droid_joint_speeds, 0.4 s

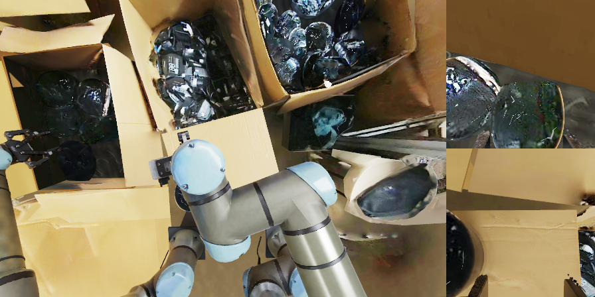R joints 110 -80 97 -106 -75 98, 439 155 551, -11 25 -96, 97 22 -5, 64. L joints 135 -49 78 -112 -120 294, 485 707 399, 27 -43 -86, -90 -42 -7, 61. Camera 530 49 1089, -13 -1 -99, -3 -100 1

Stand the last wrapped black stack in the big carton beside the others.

[-0.21, -0.53, 0.64, 0.00, 0.02, -0.09, 0.27, 0.00, 0.00, 0.00, 0.00, 0.00, 0.00, 0.31]
